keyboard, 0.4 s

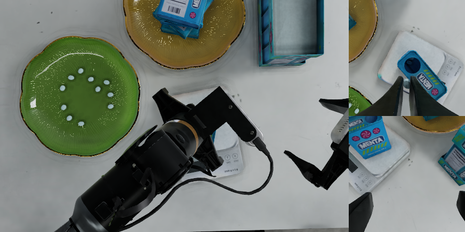R 214 647 -21, -53 77 35, 56 1 83, 99. L 26 640 -4, 24 95 19, 63 0 -78, 6. Camera 805, -2 100 0, 100 2 0

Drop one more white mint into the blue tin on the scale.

L> d9 f10 w1 x3
